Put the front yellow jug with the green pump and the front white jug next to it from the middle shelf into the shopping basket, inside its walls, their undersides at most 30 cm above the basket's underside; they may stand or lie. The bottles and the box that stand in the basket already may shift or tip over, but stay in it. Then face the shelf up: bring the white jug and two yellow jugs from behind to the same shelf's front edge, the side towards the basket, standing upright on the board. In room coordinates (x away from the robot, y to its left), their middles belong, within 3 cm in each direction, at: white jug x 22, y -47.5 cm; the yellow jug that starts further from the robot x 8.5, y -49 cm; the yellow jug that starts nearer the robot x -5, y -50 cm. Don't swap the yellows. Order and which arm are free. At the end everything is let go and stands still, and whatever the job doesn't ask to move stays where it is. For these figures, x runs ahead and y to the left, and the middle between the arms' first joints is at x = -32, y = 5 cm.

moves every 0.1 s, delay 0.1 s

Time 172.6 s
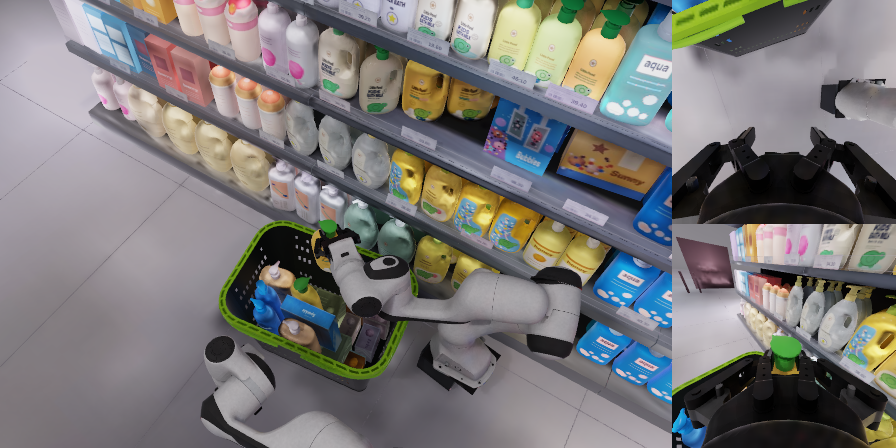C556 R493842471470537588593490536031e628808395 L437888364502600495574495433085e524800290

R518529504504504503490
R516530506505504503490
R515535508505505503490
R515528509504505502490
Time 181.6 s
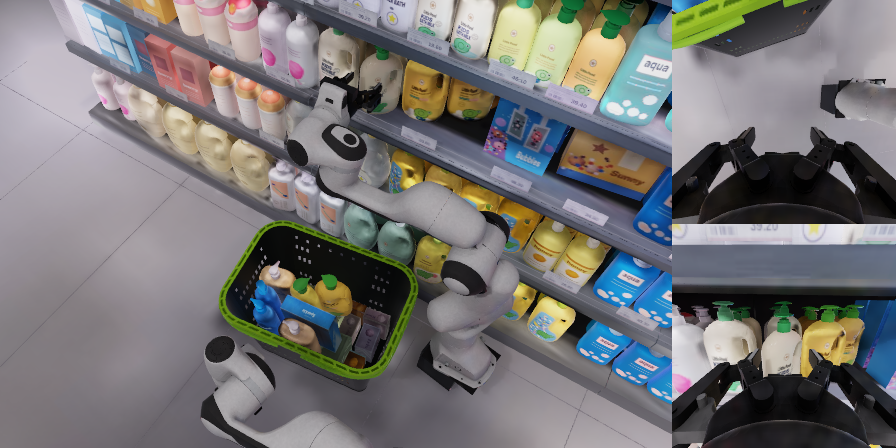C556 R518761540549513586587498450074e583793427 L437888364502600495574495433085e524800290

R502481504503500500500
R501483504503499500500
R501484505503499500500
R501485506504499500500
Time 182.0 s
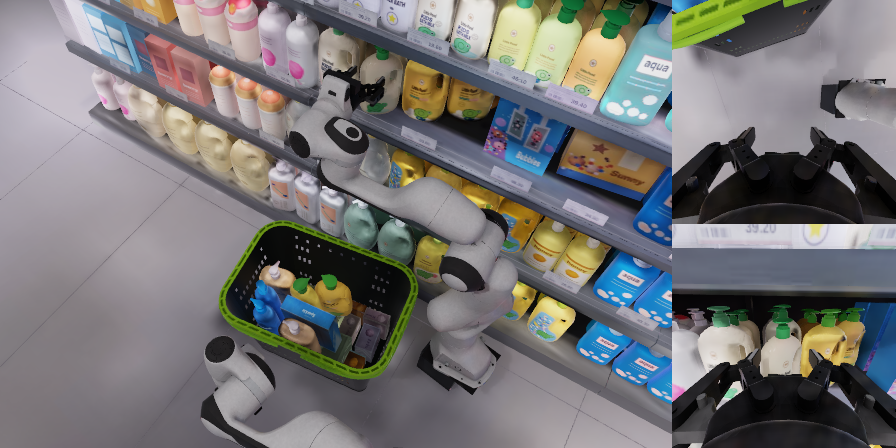C556 R520758543550513585586498449074e582794429 L437888364502600495574495433085e524800290

R500485506504499500500
R500485507504498500500
R499485506503498500500
R498486503503498500500
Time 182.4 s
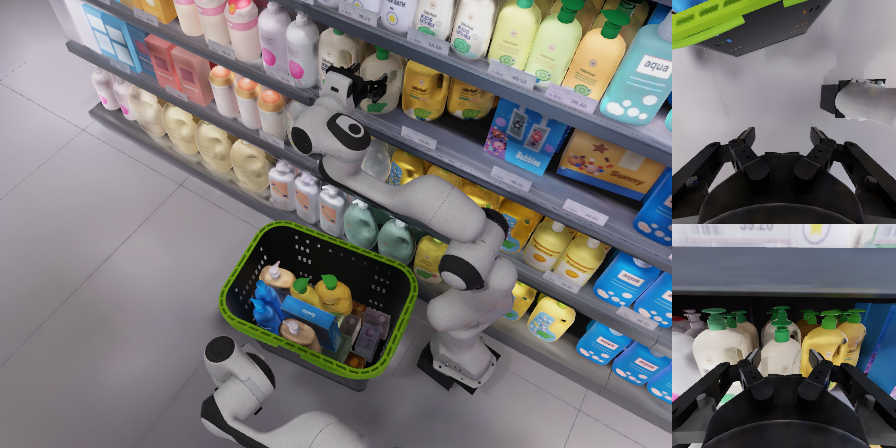C556 R522757545551513585586498449074e582794430 L437888364502600495574495433085e524800290

R496487501503498500500
R495488499503498500500
R494488498504498500500
R495488498504498500500
R495488498504498500500
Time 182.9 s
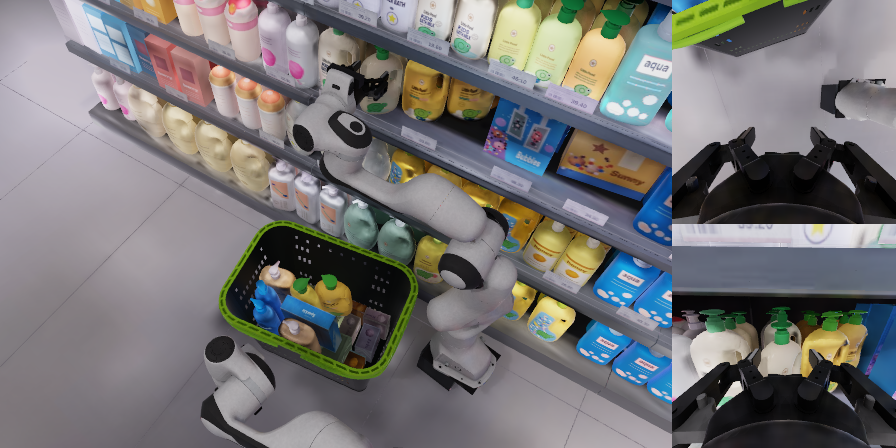C556 R522757546550513585586498449074e582794430 L437888364502600495574495433085e524800290

R496490498503499500500
R497493498
R497497498
R497500499
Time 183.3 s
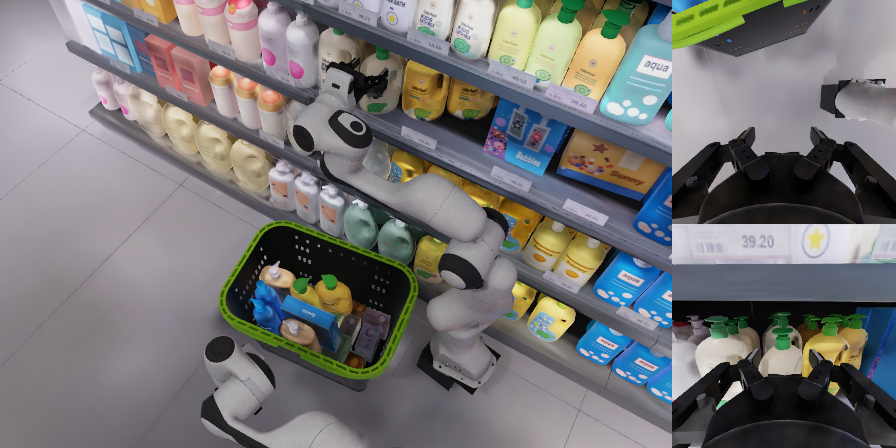C556 R522754546550510586587499450074e582794430 L437888364502600495574495433085e524800290

R498501500
R499502500
hold
hold
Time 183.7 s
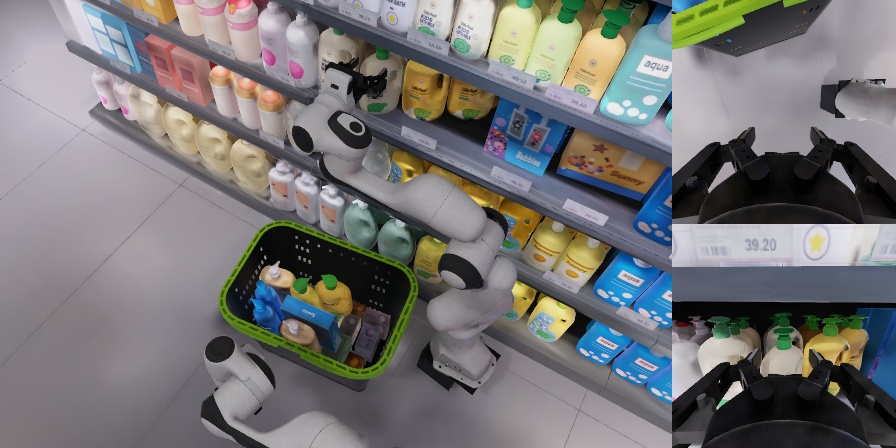C556 R521754546549510586587499450074e582794430 L437888364502600495574495433085e524800290

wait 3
R502500499499498501496
R503501500499496501500
R506501501497492502500
R509502502496488502500
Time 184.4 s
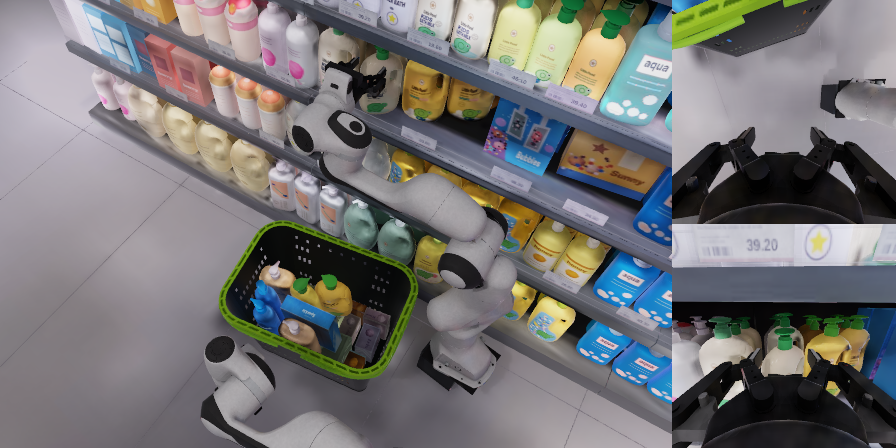C556 R520754547547511588588500453071e583793430 L437888364502600495574495433085e524800290

R516502499494484502500
R522502495493482501500
R527504501493482501500
R530507509494484501500
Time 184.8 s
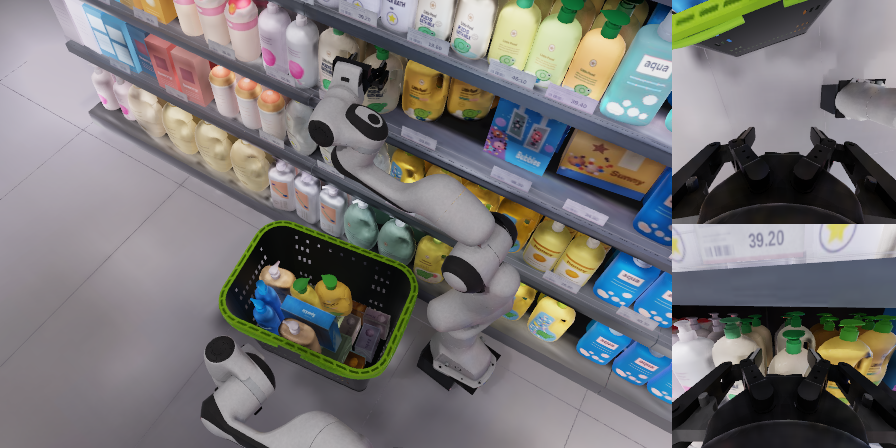C556 R521753550533516593594500466071e586793427 L437888364502600495574495433085e524800290

R525509507495489501500
R520512512496493501500
R514513512497496501500
R511511512497496501500
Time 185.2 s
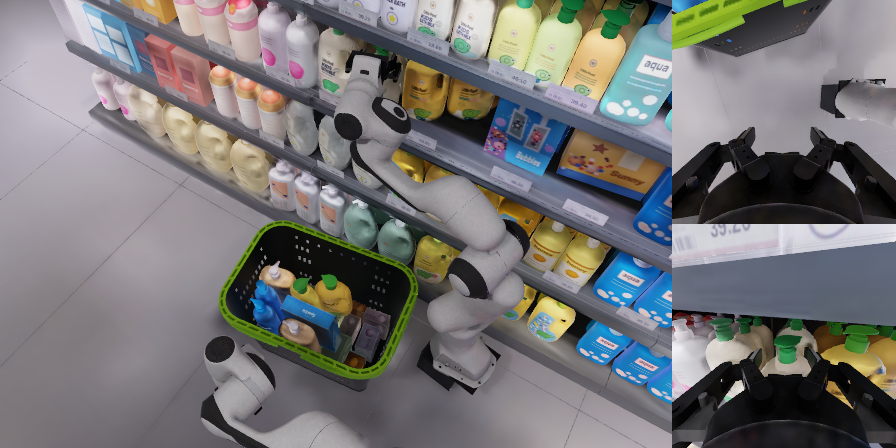C556 R526753556524519595597500475071e590793423 L437888364502600495574495433085e524800290

R509509509498497501500
R508507510498497501500
R507506510498497501500
R507505510498498501500
